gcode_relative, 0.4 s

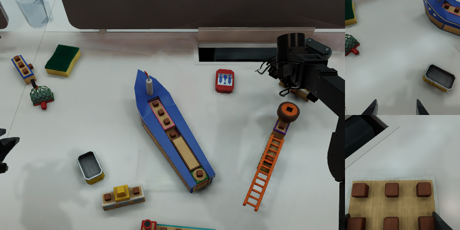R 593 -347 47, 52 -46 -72, -67 -75 0, 77. L 305 322 188, 67 -37 -64, -48 -88 0, 35. Camera -3 -8 719, 57 2 -82, 3 -100 0

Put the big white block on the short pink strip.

T1 G91 G1 X-9.9 Y22.4 Z40.3 A-0.3 B0.0 C4.7 S36.6
T2 G91 G1 X0.0 Y0.0 Z0.0 A0.0 B0.0 C0.0 S36.2
